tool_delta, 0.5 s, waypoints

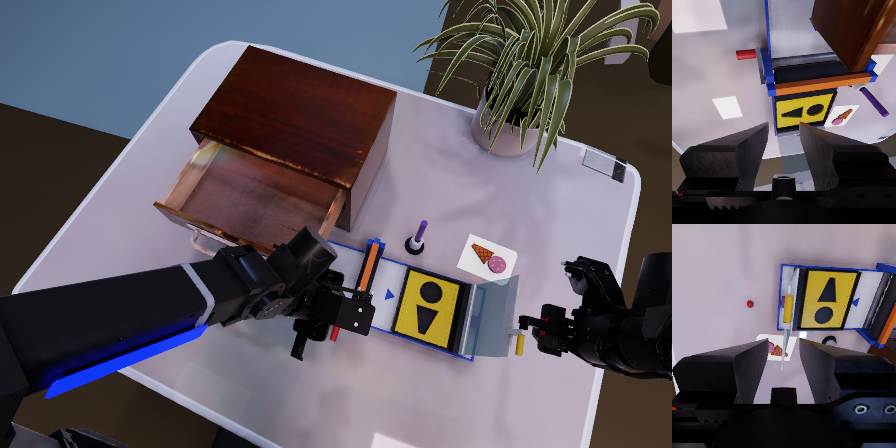R 291 546 55, -11 98 16, -96 -15 24, 29. L -11 622 111, 47 88 4, 30 -20 93, 32. Camera 803, -2 92 39, 100 2 0

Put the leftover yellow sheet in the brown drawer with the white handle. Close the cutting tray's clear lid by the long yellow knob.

R515506532501502508501 L440549583517499492499
